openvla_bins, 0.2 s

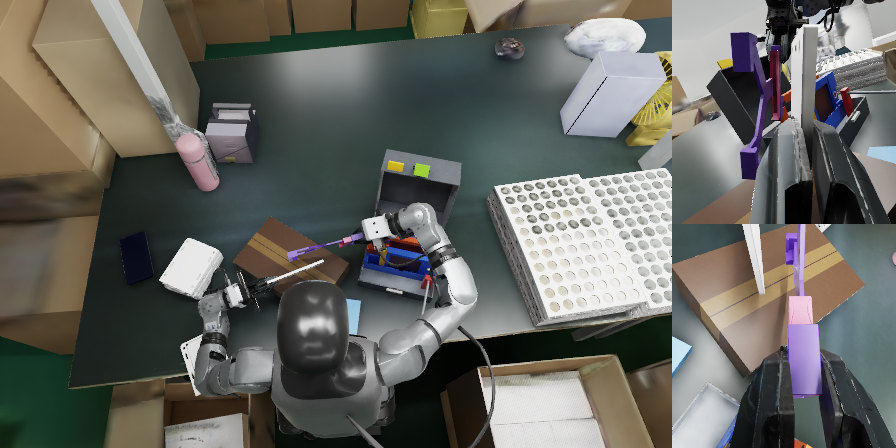R 52 34 1010, -79 30 54, -27 -95 13, 14. L -154 142 1011, 92 -38 -10, 37 92 -12, 6. Camera 1120, -2 -47 -88

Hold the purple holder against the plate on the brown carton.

126 129 129 126 128 127 0 128 128 128 128 128 128 0
